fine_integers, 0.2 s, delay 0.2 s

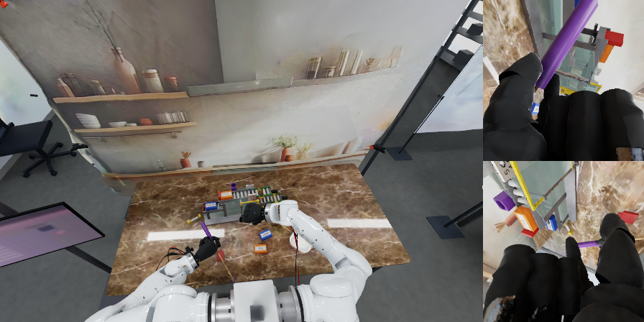R 395 -23 260, -8 22 -97, -56 -82 -14, 42, tips -2 -114 212, 10 -172 197, -24 -127 100, -12 -129 91, 9 -120 82. L 362 180 116, 73 -8 -68, 33 -83 45, 18, tips -19 129 201, -11 149 190, -28 125 101, -16 122 93, 2 118 86. Camera -85 28 1237, 66 -3 -75, -7 -100 -2
39505,-2348,26038,-28202,8558,2078,4162,-198,-11390,21178,963,-17163,19677,-2420,-12693,9991,-1243,-12854,9134,867,-12010,8162,36170,18033,11645,25346,7176,10659,1791,-1893,12946,20119,-1080,14908,19027,-2835,12534,10058,-1622,12238,9272,226,11782,8650

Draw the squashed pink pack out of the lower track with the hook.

39584,-2484,25707,-28263,8577,2074,4064,-198,-11389,21178,962,-17164,19677,-2420,-12693,9990,-1244,-12855,9133,865,-12012,8160,35953,12326,14236,25600,1731,10766,0,-1898,12951,20118,-1079,14909,19027,-2837,12536,10056,-1623,12238,9272,226,11782,8650
